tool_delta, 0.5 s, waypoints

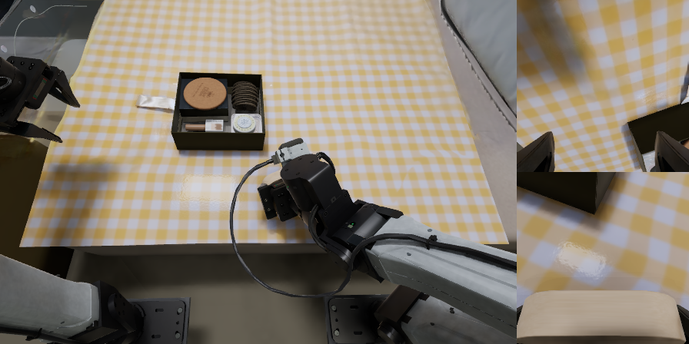R 57 512 211, -28 71 65, 92 0 39, 91. L -330 375 264, 16 98 8, 25 -12 96, 66. Camera 551, 0 91 41, 100 0 0

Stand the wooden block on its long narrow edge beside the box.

R505500505500509501487 L500500500500500500501
